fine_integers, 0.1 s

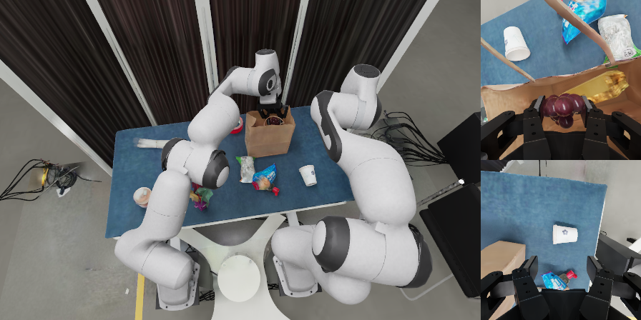R 382 -409 358, 0 0 -100, -99 -16 0, 60. L 559 -228 238, -28 -16 -95, 24 94 -23, 42. Camera -133 -22 1202, 47 -3 -88, -9 -100 -2
38161,-40929,35816,23887,-20350,1,6032,55885,-22848,23848,-3928,-28394,2900,4182

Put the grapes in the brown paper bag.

38159,-40933,35813,23876,-20365,-1,6044,55560,-22686,20484,-4444,-28903,2702,2766
